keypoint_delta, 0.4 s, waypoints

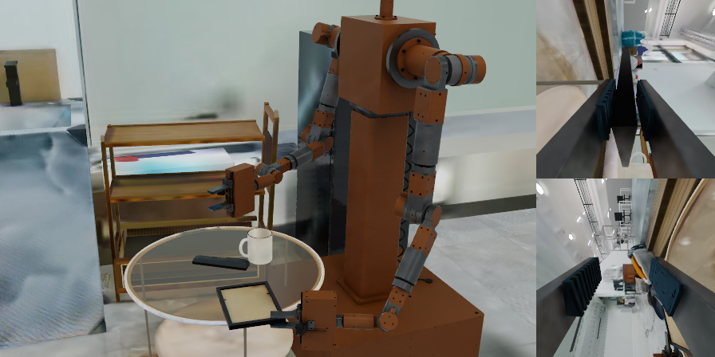R -170 717 1774, -69 0 -72, 0 100 0, 48. L 19 913 1410, -100 0 4, 0 -100 0, 19. Camera 921, 0 34 94, 100 0 0

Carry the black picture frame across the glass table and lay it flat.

R502498497499495500499504500 L501498497500482500500518499
